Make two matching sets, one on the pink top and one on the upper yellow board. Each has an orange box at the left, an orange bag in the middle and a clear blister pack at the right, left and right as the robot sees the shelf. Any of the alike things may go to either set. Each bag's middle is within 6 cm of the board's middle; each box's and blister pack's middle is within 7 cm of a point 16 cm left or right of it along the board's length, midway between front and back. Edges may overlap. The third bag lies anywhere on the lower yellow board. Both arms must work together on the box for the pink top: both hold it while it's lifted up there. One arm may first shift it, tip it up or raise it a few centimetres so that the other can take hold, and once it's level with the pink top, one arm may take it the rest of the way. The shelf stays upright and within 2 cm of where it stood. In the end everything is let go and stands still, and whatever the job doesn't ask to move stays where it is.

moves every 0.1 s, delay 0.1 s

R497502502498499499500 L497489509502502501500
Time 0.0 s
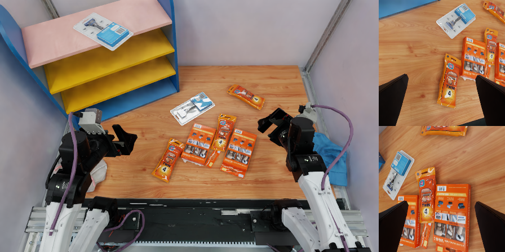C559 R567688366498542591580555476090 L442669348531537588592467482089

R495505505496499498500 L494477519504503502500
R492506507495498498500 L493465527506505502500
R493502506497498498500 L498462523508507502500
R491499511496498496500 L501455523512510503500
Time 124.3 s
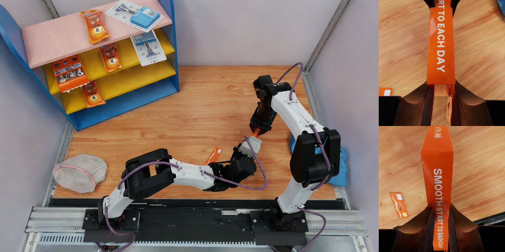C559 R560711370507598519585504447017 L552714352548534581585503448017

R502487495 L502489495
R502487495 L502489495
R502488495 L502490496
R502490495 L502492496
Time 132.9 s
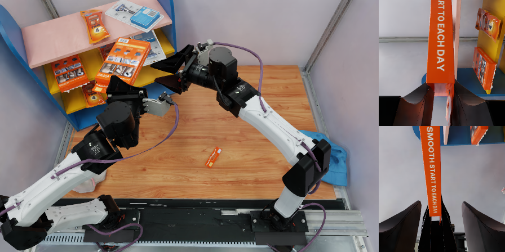C559 R474625376413500550499600497055 L450625366491501600498600499017

R534499480 L479497504500488500490
R540508477 L473497505500485500490
R534503482 L479498504500488500490
R534498481 L474497504500486500490
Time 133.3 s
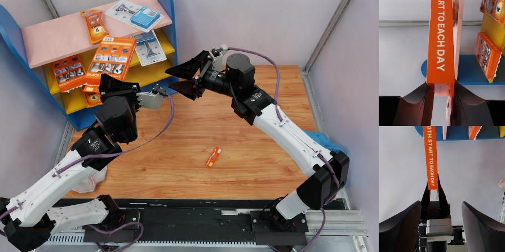C559 R484626371413500550499600497055 L442624367478500598498600499017

R533500479 L467497505500482501490
R526507484 L473497505499485501490
R518505489 L469498505499483501490
R508501493 L468498506499482501490
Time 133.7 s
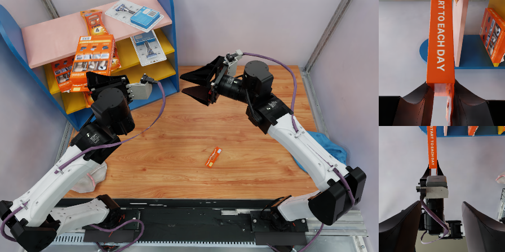C559 R493625366413498550497600499055 L432623369461500592498600500017

R505504497 L474499505499486501490
R505506499 L470500508499484501490
R505504499 L469500510499485500490
R504504499 L476499510499489500490
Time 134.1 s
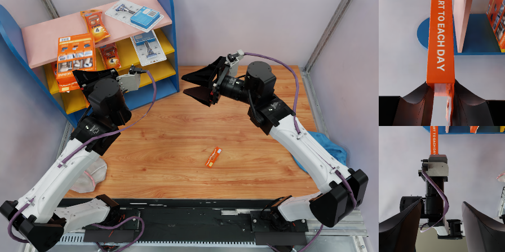C559 R494625365413498548497600499055 L422623371445500584498600499017

R504504499 L472503515499490500490
R504503499 L474505520500493500490
R503500499 L477505521500495500490
R502498499 L476507528500497499490
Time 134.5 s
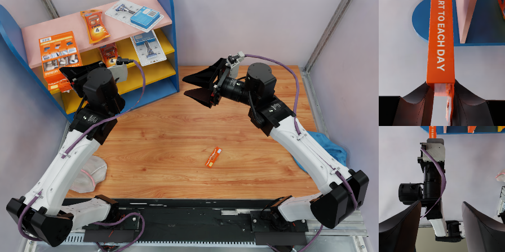C559 R494626365413498549497600498055 L411623375433500574498600498017

L480508533
L483506533501504499490
L483509537501504499490
L485510541502506499490
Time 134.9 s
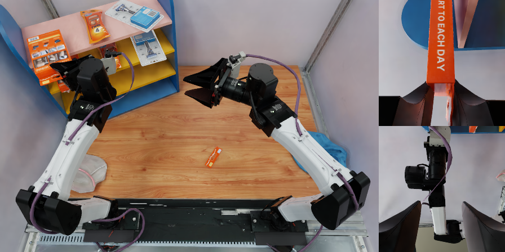C559 R495626364413498549497600499055 L402626382428501569497600496017

L491507536502506499490
L492508535502506499490
L494506534503507499490
L495505529503506498490
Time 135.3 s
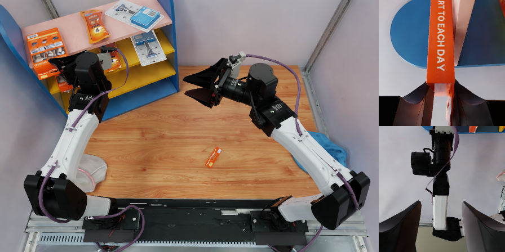C559 R495626364413498549497600499055 L396630392428502569497600495017

L496508525502505499490
L500508517501505499490
L503508512501505499490
L504507509500505499490
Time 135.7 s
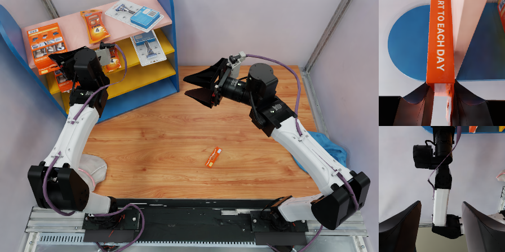C559 R495626364413498549497600499055 L394631397429500570498600498017

L504507508500504499490
L506509503499504499534
L509510498499503499534
L515513486499503499530
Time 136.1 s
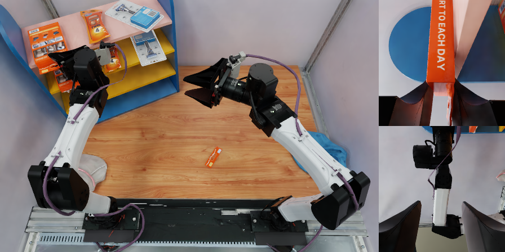C559 R495626364413498549497600499055 L394631397430499571498600499034

L519517474498503499500
L520524473498503499500
L516526476
L509526487
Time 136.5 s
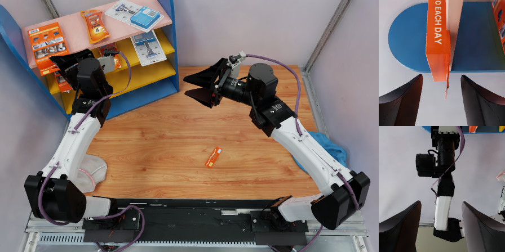C559 R495626364413498549497600499055 L398633391431499572498600500050

L506526496
L504519505
L502514510
L498513519498502500500
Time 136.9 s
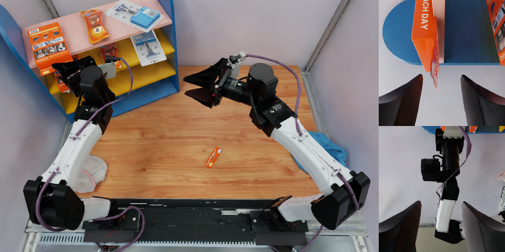C559 R495626364413498549497600499055 L399636388430499572498600500050

L493514528497502500500
L491511533497502500500
L490505533498503499500
L496500525500505499500
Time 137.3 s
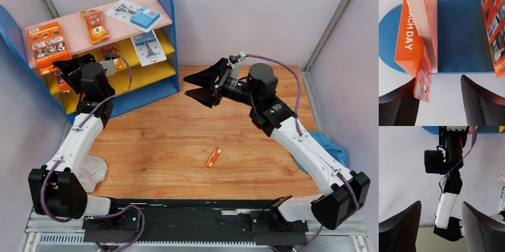C559 R495626364413498549497600499055 L396639394429500570498600498050

L500501518500505499500
L510503499499505499500
L518504483499505499500
L518504480499504499500
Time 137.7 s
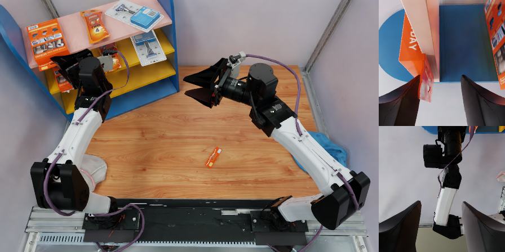C559 R495626364413498549497600499055 L394638397429499570498600499050

L521504469498504499500
L521505465497502500500
L521511466494502500500
L521509465493501500500
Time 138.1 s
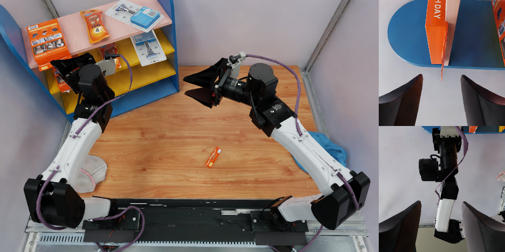C559 R495626364413498549497600499055 L400634388431496572499600505050

L520505465492500501500
L519505466491500501500
L514510477491500502500
L510509482490499502500
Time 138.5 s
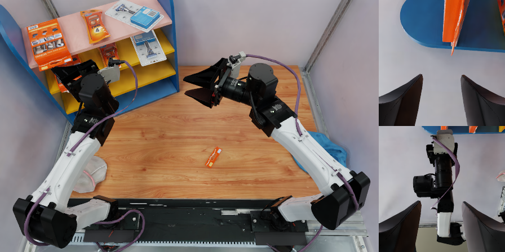C559 R495626364413498549497600499055 L406629376432495573500600507050

L509509487490499503500
L512507488490501503500
L511501487493501502500
L508497487495501502500
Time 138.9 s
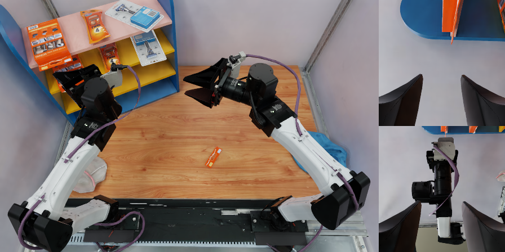C559 R495626364413498549497600499055 L408629372431498572499600502050

L506497489495501501500
L506499492495501502500
L507500493494501502500
L508501494495502502500
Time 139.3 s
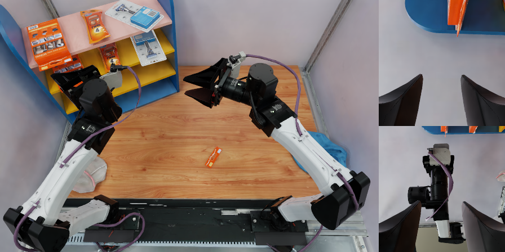C559 R495626364413498549497600499055 L409626369431498572500600503050

L508500494495502502500
L506502495495502502500
L504503497495501502500
L504504499495502502500
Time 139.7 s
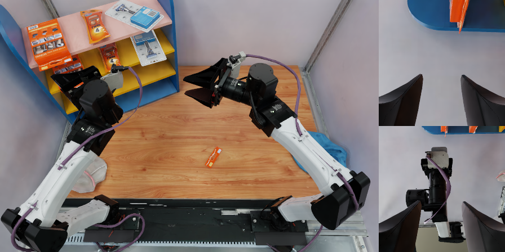C559 R495626364413498549497600499055 L410625366430498572500600503050

L504505501495502502500
L505505502495502502500
L505505502496502502500
L504505502496502502500
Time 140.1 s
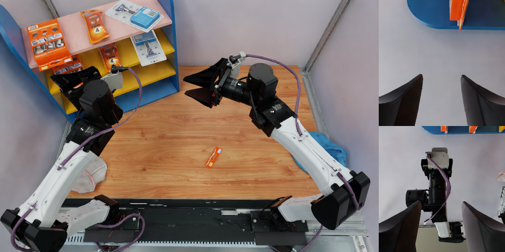C559 R495626364413498549497600499055 L410625366430499572499600501050

L503504501497502501500
L501503501
L501502501
hold
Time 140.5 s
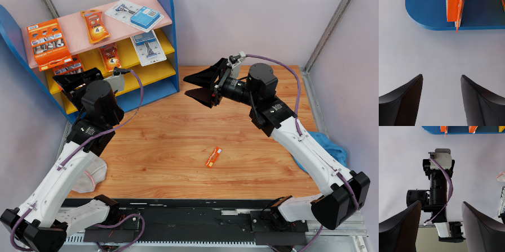C559 R495626364413498549497600499055 L411626366431500572497600497050

hold
hold
hold
hold
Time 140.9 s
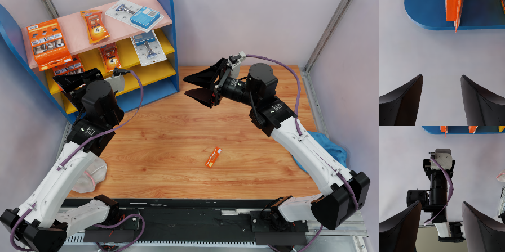C559 R495626364413498549497600499055 L411627366431500572498600497050

hold
hold
hold
hold
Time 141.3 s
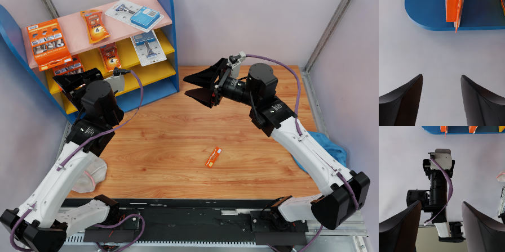C559 R495626364413498549497600499055 L411626366432500573498600498050

hold
hold
hold
hold
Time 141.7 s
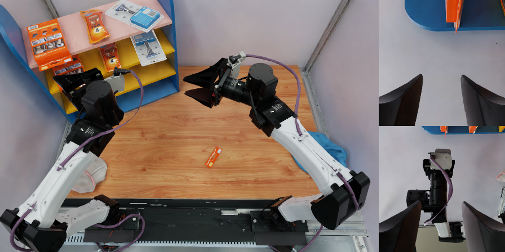C559 R495626364413498549497600499055 L411626366432500573498600498050

hold
hold
hold
hold
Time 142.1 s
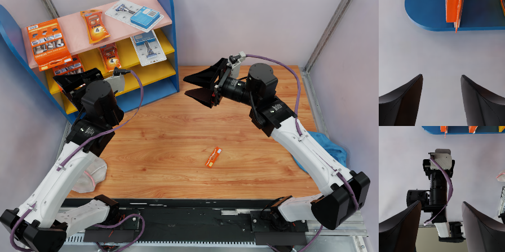C559 R495626364413498549497600499055 L411626366432500573498600498050

done
